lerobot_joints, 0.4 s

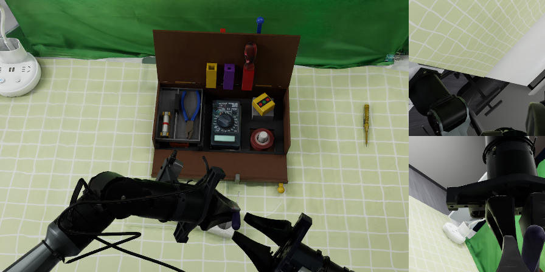R joints 35 56 -19 -39 -51 -9, 178 -45 312, 43 89 14, 63 -41 66, 33. L joints -41 79 -72 -45 52 -62, 214 -24 291, 10 -81 -58, 62 -40 67, 11. Camera 11 9 1027, 42 3 -91, 7 -100 0
{"right_j1.pos": 34.6, "right_j2.pos": 55.6, "right_j3.pos": -19.0, "right_j4.pos": -38.9, "right_j5.pos": -51.2, "right_j6.pos": -9.4, "right_grip.pos": 33, "left_j1.pos": -40.7, "left_j2.pos": 79.4, "left_j3.pos": -71.7, "left_j4.pos": -45.1, "left_j5.pos": 52.0, "left_j6.pos": -62.0, "left_grip.pos": 11}

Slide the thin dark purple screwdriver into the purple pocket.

{"right_j1.pos": 37.2, "right_j2.pos": 58.2, "right_j3.pos": -20.4, "right_j4.pos": -35.3, "right_j5.pos": -50.8, "right_j6.pos": -13.0, "right_grip.pos": 33, "left_j1.pos": -40.7, "left_j2.pos": 79.4, "left_j3.pos": -71.7, "left_j4.pos": -45.1, "left_j5.pos": 52.0, "left_j6.pos": -62.0, "left_grip.pos": 0}
